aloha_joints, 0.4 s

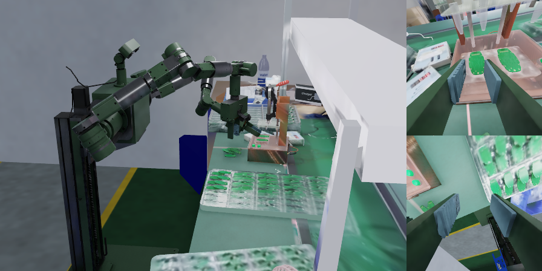R joints 32 110 -32 -50 141 83 83, 458 28 174, 0 0 -100, -45 -89 0, 45. L joints -20 50 39 -134 -18 71 -105, 563 276 96, 86 -8 -50, -17 -98 -12, 27. Camera 519 -1774 824, -10 93 -34, 99 10 0
[-0.346, 0.869, 0.684, -2.333, -0.312, 1.245, -1.839, 0.31, 0.559, 1.913, -0.556, -0.866, 2.459, 1.441, 1.450, 0.52]

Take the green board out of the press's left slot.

[-0.345, 0.871, 0.682, -2.309, -0.317, 1.219, -1.836, 0.32, 0.559, 1.913, -0.556, -0.866, 2.459, 1.441, 1.450, 0.51]
